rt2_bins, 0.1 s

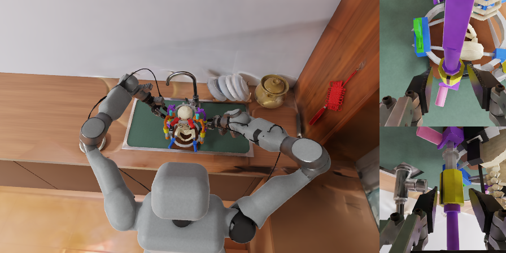R 575 -82 154, 46 54 -70, -76 65 0, 40. L 604 141 157, -9 -61 -79, -99 14 0, 39. Camera -163 -35 1227, 55 3 -84, 6 -100 0

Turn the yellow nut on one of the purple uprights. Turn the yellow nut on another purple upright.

0 129 129 127 128 128 128 152 127 127 126 127 128 128 154
